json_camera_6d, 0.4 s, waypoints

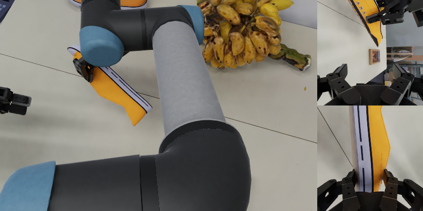R -156 -89 892, -17 52 84, -65 58 -49, 48. L -304 2 799, 90 22 39, 43 -23 -87, 85. Camera 941, 0 -42 -91
{"right": {"position": [-0.156, -0.089, 0.892], "rotation": [0.741, 0.628, -0.238, -0.649, 0.578, -0.495], "gripper": 0.048}, "left": {"position": [-0.304, 0.002, 0.799], "rotation": [0.102, -0.949, 0.297, 0.434, -0.226, -0.872], "gripper": 0.085}}

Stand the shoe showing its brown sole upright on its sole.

{"right": {"position": [-0.152, -0.065, 0.874], "rotation": [0.346, 0.882, -0.319, -0.807, 0.106, -0.582], "gripper": 0.008}, "left": {"position": [-0.276, 0.008, 0.808], "rotation": [0.101, -0.948, 0.303, 0.432, -0.233, -0.871], "gripper": 0.085}}
